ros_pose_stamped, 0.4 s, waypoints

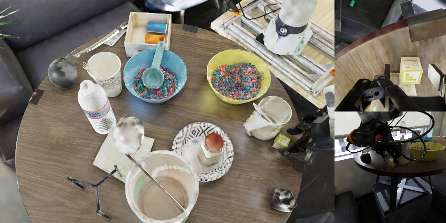R 496 283 29, 7 -34 -94, 96 27 -3, 60. Camera 892 263 679, -32 -34 -89, -73 68 0
pose: {position: {x: 0.4962, y: 0.2835, z: 0.0290}, orientation: {x: 0.593, y: 0.786, z: -0.116, w: 0.130}}
gripper: {position: 0.0596}

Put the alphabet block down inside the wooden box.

pose: {position: {x: 0.4994, y: 0.2798, z: 0.0249}, orientation: {x: 0.584, y: 0.792, z: -0.105, w: 0.141}}
gripper: {position: 0.0197}
